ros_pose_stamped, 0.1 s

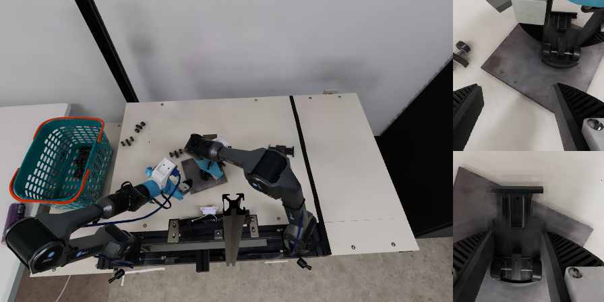R 269 -6 164, 17 -13 -98, -76 -65 -4, 49. L 231 107 198, 58 -46 -67, -65 -76 -5, 68. Camera -172 -49 1061, 50 -2 -86, -5 -100 -1
right_pose: {position: {x: 0.2690, y: -0.0060, z: 0.1641}, orientation: {x: 0.902, y: -0.418, z: 0.104, w: 0.023}}
right_gripper: {position: 0.0490}
left_pose: {position: {x: 0.2309, y: 0.1066, z: 0.1976}, orientation: {x: 0.855, y: -0.324, z: 0.387, w: 0.120}}
left_gripper: {position: 0.0680}

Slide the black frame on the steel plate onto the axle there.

right_pose: {position: {x: 0.2690, y: -0.0035, z: 0.1790}, orientation: {x: 0.957, y: -0.269, z: 0.110, w: 0.005}}
right_gripper: {position: 0.0378}
left_pose: {position: {x: 0.2349, y: 0.1532, z: 0.2082}, orientation: {x: 0.917, y: -0.260, z: 0.294, w: 0.070}}
left_gripper: {position: 0.0683}
